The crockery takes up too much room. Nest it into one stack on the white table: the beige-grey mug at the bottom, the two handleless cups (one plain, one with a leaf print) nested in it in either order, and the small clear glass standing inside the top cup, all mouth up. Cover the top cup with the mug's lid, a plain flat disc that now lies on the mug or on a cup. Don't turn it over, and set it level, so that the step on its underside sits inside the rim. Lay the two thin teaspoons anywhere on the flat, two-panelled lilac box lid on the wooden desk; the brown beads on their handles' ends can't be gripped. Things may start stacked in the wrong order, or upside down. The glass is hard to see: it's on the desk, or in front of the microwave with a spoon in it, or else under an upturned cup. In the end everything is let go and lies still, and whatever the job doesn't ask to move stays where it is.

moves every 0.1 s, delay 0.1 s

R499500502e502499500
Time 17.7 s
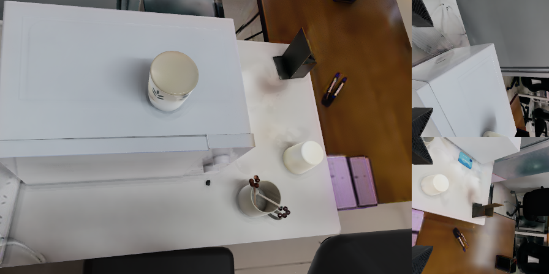C566 R668630283469558575593503536108e653635179 L447629287530557577593499465108e458626174

R496500507500497498500e507495501
R492499513499494496500e515490503
R487500519498491494500e523485505
R481501525498488493500e528479507
R473504528498486493500e532475510
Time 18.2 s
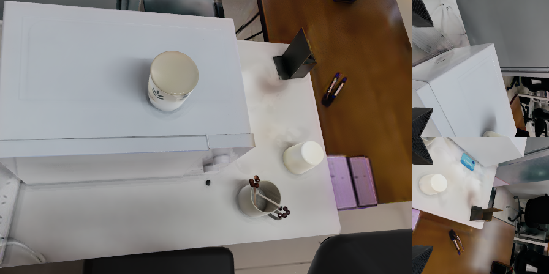C566 R664630289466561572590497544108e660631180 L447629287530557577593499465108e458626174

R466507529498485492500e534470513
R458511528497484493500e536465518
R450516525495483494500e537461524
R445522521494482495500e536459530
R441527514493483497500e532457535
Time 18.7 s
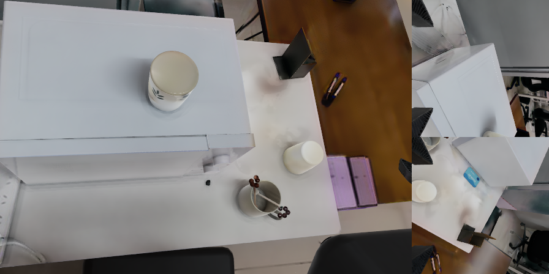C566 R644634304456568559574490567108e676615190 L447629287530557577593499465108e458626174

R439534506491485498500e527457539
R440539497489487498500e522457545
R442543489488489499500e517459548
R448545481487492499500e511462550
R456548474485494497500e505466552
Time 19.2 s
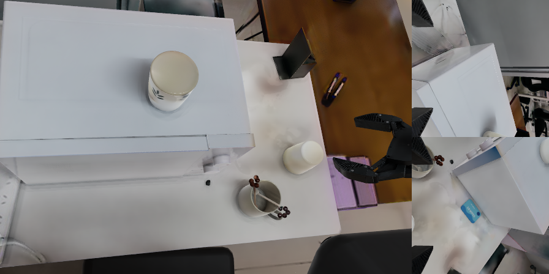C566 R613650305446576537557500582108e688594211 L447629287530557577593499465108e458626174

R464548470484496496500e499470554
R472547468485498494500e495474552
R480546466486499493500e491480549
R488542466487500492500e488483544
R495536470489501491500e487486539
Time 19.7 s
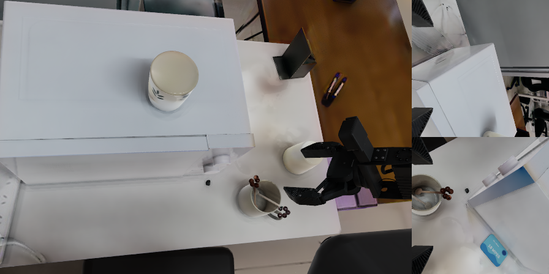C566 R598673291452587515555516582108e687580236 L447629287530557577593499465108e458626174

R499530472490501492500e487490533
R502525476492501493500e489493526
R504519483494501494500e491496519
R503511489496501496500e494498511
R501505496e498499504
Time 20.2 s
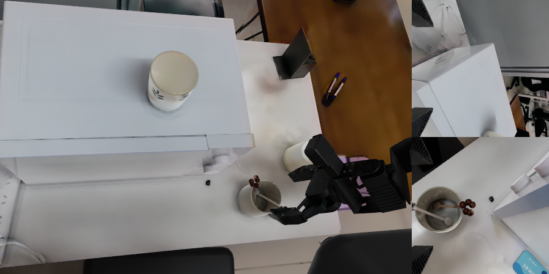C566 R598685280464593504559520578108e682576249 L447629287530557577593499465108e458626174

R500502499
hold
hold
hold
R500500500501500500460
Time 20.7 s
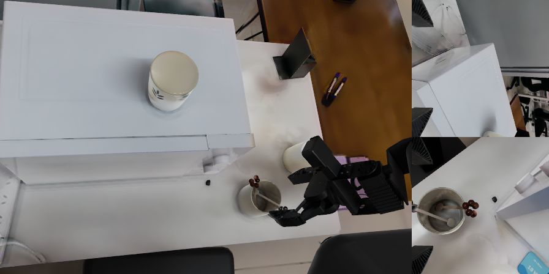C566 R598686279464593503560520578108e681576250 L447629287530557577593499465108e458626174

R500500500500500500460
R500500499500500500460
R500500500500500500460
R500500500500500500460
R500500500500500500460
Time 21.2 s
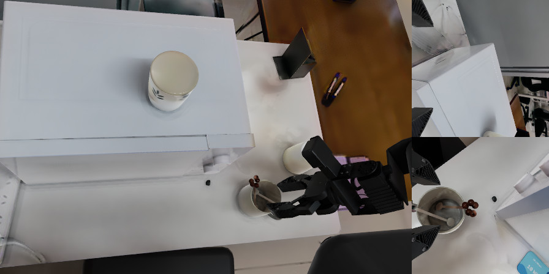C566 R598686279465593504560520578054e681576250 L447629287530557577593499465108e458626174

R500500500500500500464
R500500500500500500478
R500500500500500500489
hold
hold
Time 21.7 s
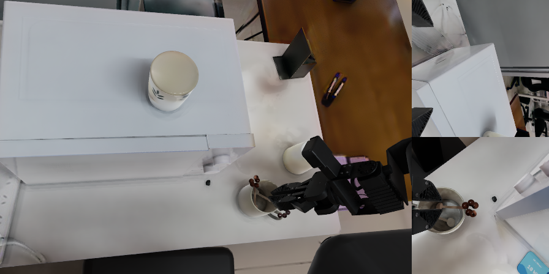C566 R598686279465593504560520578012e681576251 L447629287530557577593499465108e458626174

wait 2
R497505501498498500500
R494510502496497500500
R494513504495497500500
R496509502496498500500
R497509501
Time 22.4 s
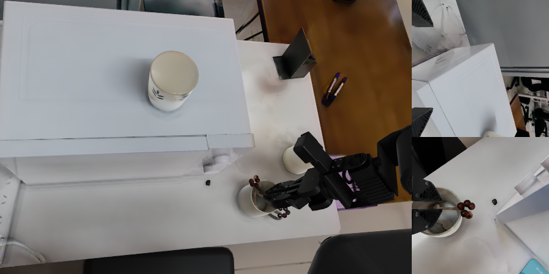C566 R596689280464593497557524578012e677576257 L447629287530557577593499465108e458626174

R495512500
R495515499
R495515498
R495514498
R495514499
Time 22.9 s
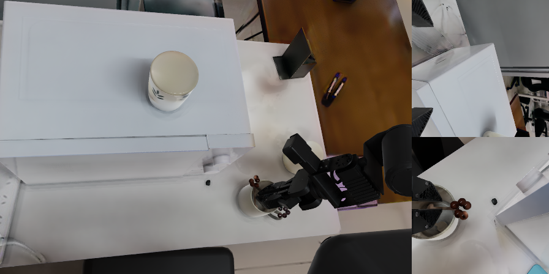C566 R593695280464593497557525578012e674578262 L447629287530557577593499465108e458626174

R495515499
R496513499
R498507499500500500488
R500502500500500500488
R500501501500500500494
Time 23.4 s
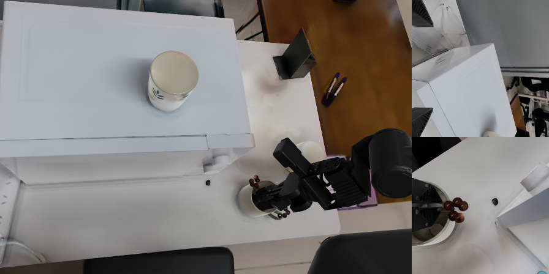C566 R592700279464593496557525578006e672581265 L447629287530557577593499465108e458626174

hold
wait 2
R500486500
R500472500
R499460504
R499456505
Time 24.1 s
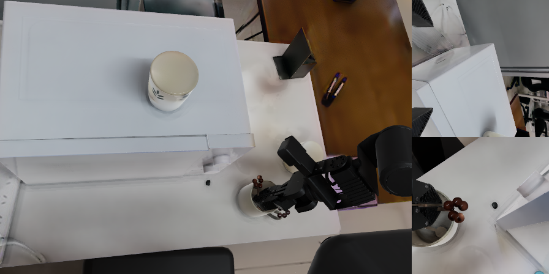C566 R592693278464593495557526578005e673578263 L447629287530557577593499465108e458626174

R499454505
R499454505
R499472506
R500489506
hold
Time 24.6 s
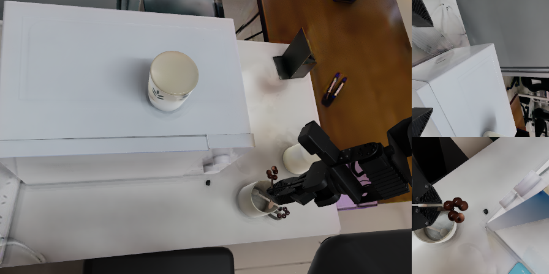C566 R591676279464593496557525578005e676569257 L447629287530557577593499465108e458626174

hold
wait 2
R505498512502501499496e500497499
R520491543505505498496e500489495
R541479579509510498496e501480490
R559464601513513497496e501474485
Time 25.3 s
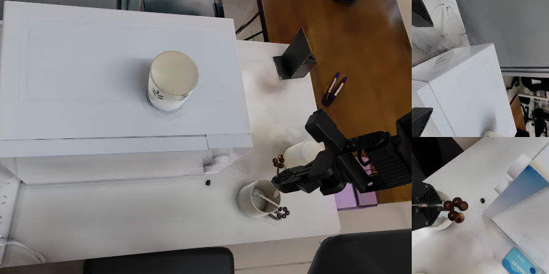C566 R597673290465594501560522577005e677567255 L447629287530557577593499465108e458626174

R568451601514515497496e501473483
R563448583513514498496e501477483
R544461553509509499496e501485488
R520482522504504499496e500494495
R506496504
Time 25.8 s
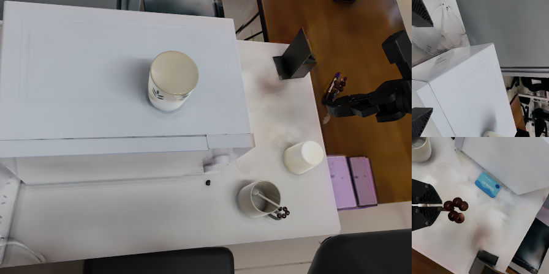C566 R623654327470592525575507566005e677557249 L447629287530557577593499465108e458626174

hold
hold
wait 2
R504507498498500499496e498499504
R515527489491502496496e492498514
R533553476482504491496e482498528
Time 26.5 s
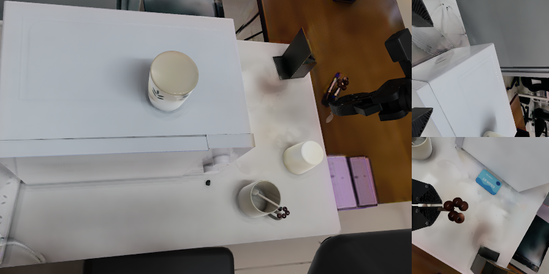C566 R625656327472593523575507565005e676557251 L447629287530557577593499465108e458626174

R549572461474505487496e473502541
R562580450470506483496e465510551
R571577444469505479496e457520556
R573568442470503476496e450531556
R568555448474501476496e447542550
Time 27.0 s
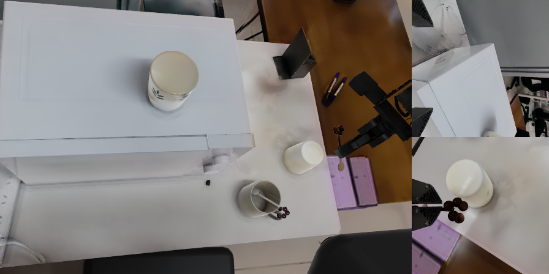C566 R652689307498598480584513554005e660561271 L447629287530557577593499465108e458626174

R558542458478498477496e447549542
R546532470482495480496e449551531
R530525481486494484496e454549521
R519519489490494488496e464540512
R509512495494495493496e478526506
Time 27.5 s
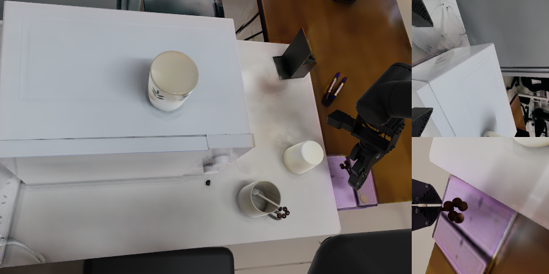C566 R674706291530582452583501555005e637582288 L447629287530557577593499465108e458626174

R504505497497498497496e491511502
R502501499
hold
hold
hold
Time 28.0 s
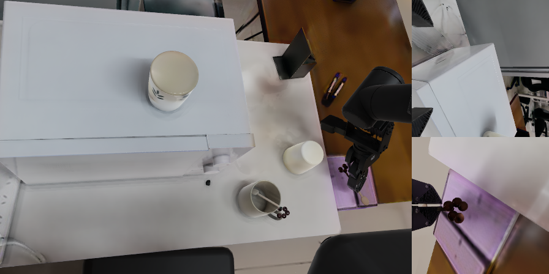C566 R676708290535579449582500557005e632588290 L447629287530557577593499465108e458626174

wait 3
R500506500
R500512500
R500516499
R499515499e506515497
R499511500e507511497
R497509499
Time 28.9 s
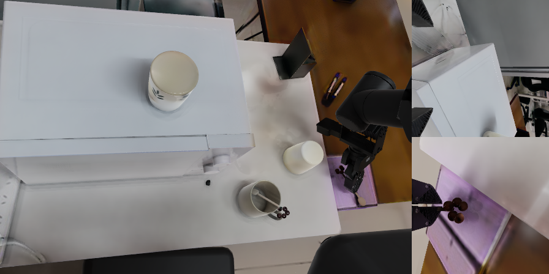C566 R677713291536578449582500558005e632593289 L447629287530557577593499465108e458626174

R498508499
R499505499501500500516
R498502500501500501516
R498501501500500501514
R499500502500500500506
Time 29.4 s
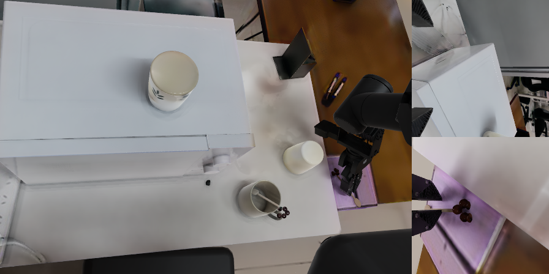C566 R676715290536579450582500558017e633596288 L447629287530557577593499465108e458626174

hold
hold
hold
hold
R499480500
R499460500
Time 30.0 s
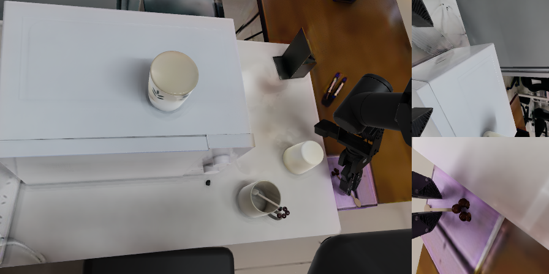C566 R676714290536578449582500558020e633595288 L447629287530557577593499465108e458626174

R500469504
R501488504e508489498
R501499499e507499498
hold
hold
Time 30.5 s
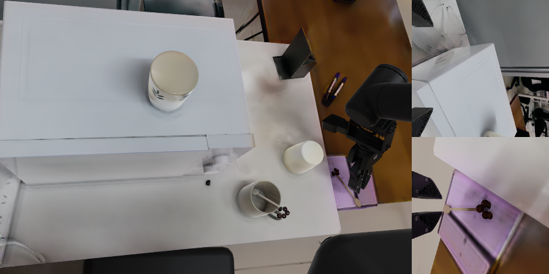C566 R676705290536579450582500558020e636586289 L447629287530557577593499465108e458626174

hold
hold
R501499501500500501500e503498499
R502497503500497504500e507492498
R500495505501494508500e513483496
R497492506501492511500e519476493
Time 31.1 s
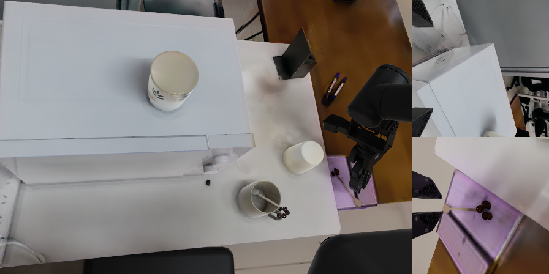C566 R676705291534580451580503560020e639583288 L447629287530557577593499465108e458626174

R492489506500489514500e524472489
R482488506501486518500e527468485
R471486506501483521500e529466481
R462482503500480523500e530466477
R452479501501478525500e530469473
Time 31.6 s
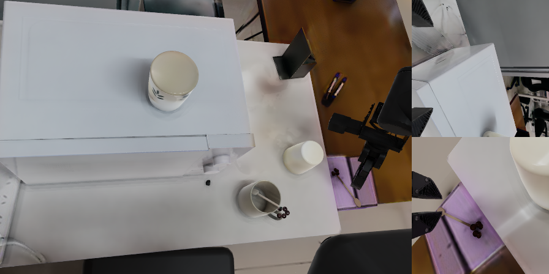C566 R669700293522588458557524579020e651570281 L447629287530557577593499465108e458626174

R447476497501476525500e530471471
R445473495502475523500e528476470
R446471493502475521500e525481471
R450471492503476518500e521486473
R459475492503479514500e517490477
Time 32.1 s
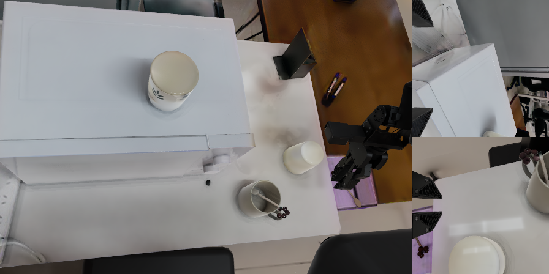C566 R644688290503593464505536593020e664558268 L447629287530557577593499465108e458626174

R469480493503484511500e512493482
R481487496502491507500e508496489
R493494499501497502500e503498495
R498498501
R499499502
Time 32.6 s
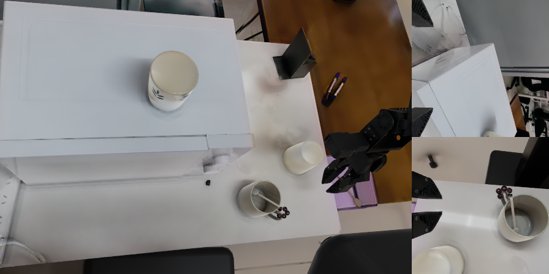C566 R633682287497594466482533593020e668556261 L447629287530557577593499465108e458626174

hold
hold
R499499503501498500500e499499500
R496499507503492500500e496498503
R490498511505484501500e491496508
R483498514506477501500e486494512
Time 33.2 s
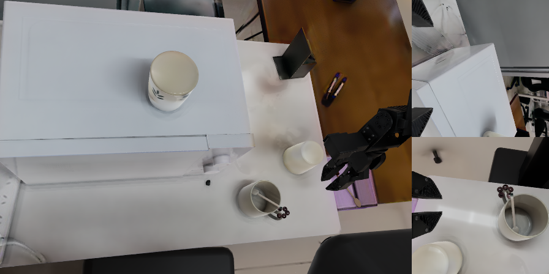C566 R632681289500595469475530592020e667555262 L447629287530557577593499465108e458626174

R477499515506471500500e481494517
R469499514506465501500e476493520
R463500509505459502500e472493520
R460501502504456501500e470494521
R459502493503453501500e467495521
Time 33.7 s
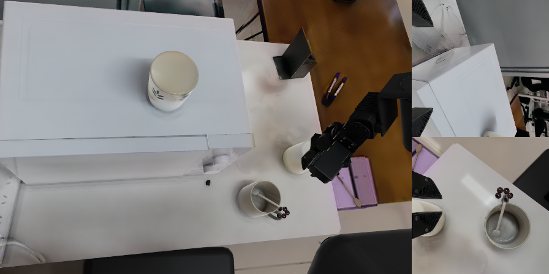C566 R618681296513598485425519563020e656552271 L447629287530557577593499465108e458626174

R459504485500451501500e465496520
R464505479498451499500e463498519
R469506476497452498500e463500518
R475507473497454498500e464501515
R482507474496457497500e466502513
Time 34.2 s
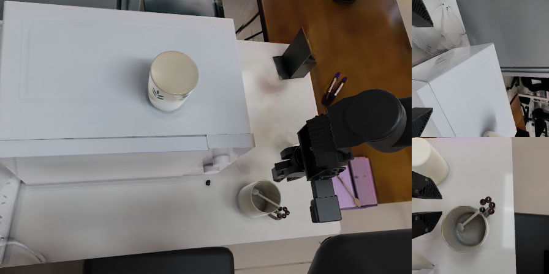C566 R600683289520598500404520482020e639550280 L447629287530557577593499465108e458626174

R487506476496461496500e469504511
R490505482497466496500e472504509
R494505485497472497500e477504506
R496504489497480498500e483503504
R498502493498489498500e490502503
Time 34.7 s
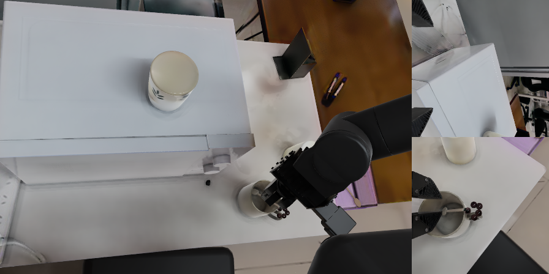C566 R595685280523597509433522429020e626551284 L447629287530557577593499465108e458626174

R499501497500496499500e495501501
hold
hold
hold
hold
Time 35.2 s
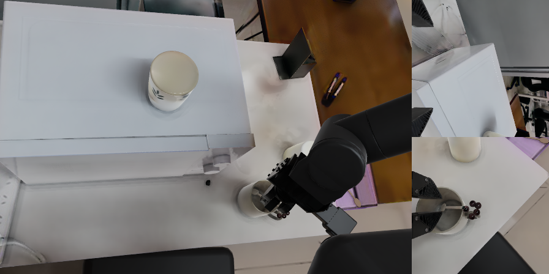C566 R595686279524597509438522425020e623553285 L447629287530557577593499465108e458626174

R502506501499500498491
R503512501498500496491
R502513500497500495493e501525510
R503514500498500497500e513529509
R500516499
R502515498
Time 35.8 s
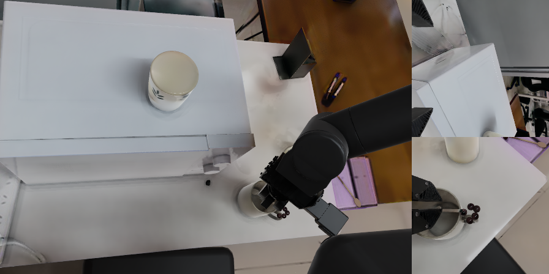C566 R596691280529595508440524424012e623560288 L447629287530557577593499465108e458626174

R504515499e514522503
R503510499e517521502
R501510497
R501512500
R504515500
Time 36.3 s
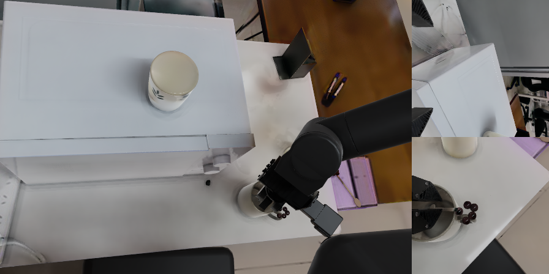C566 R598697280529595507440524424012e628569289 L447629287530557577593499465108e458626174

R505515499e511520501
R503510499e513518500
R499505498499501501489
R498501499499500501489
R499500500500500500494
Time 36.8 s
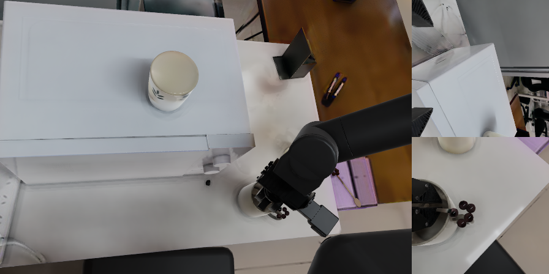C566 R599701280529596507439524424006e631575290 L447629287530557577593499465108e458626174

hold
hold
hold
R500480499
R500460499
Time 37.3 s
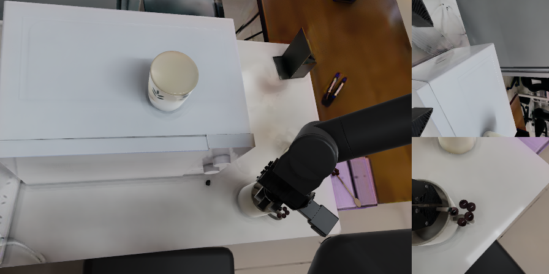C566 R599700280529596506439524424005e631573289 L447629287530557577593499465108e458626174

R499445505
R499440506
R499438506
R499439506
R499463506
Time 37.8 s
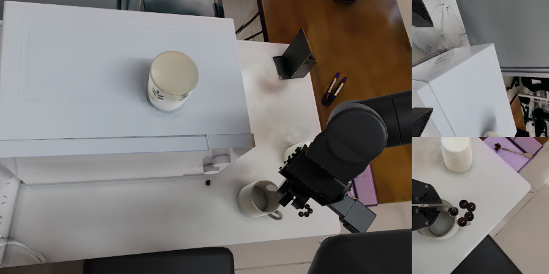C566 R599674279529596505439523424005e636556283 L447629287530557577593499465108e458626174

R500487506
R501499501
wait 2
R503502505501502501496e504499498
R509508517504508503496e511499495
R519515532509515505496e520499491
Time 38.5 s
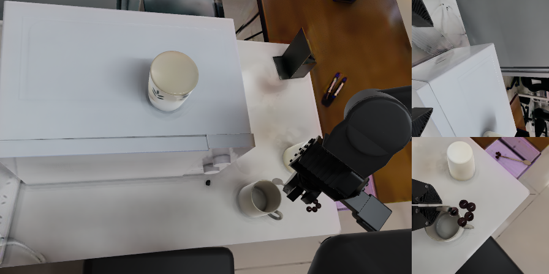C566 R600668282527596508437524426005e639550279 L447629287530557577593499465108e458626174

R530520545513520507496e528499486
R540521552515523509496e534500482
R548520556517523510496e537501478
R553517555518522511496e537503476
R554513547517519512496e536505474
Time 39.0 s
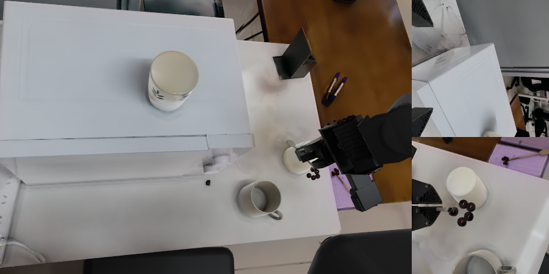C566 R616678307517595525413526459005e654550272 L447629287530557577593499465108e458626174

R551509538516515511496e533506474
R543506528514511509496e527507477
R533504517511508507496e520506482
R520502508506505504496e512504488
R509501502502502502496e505502495
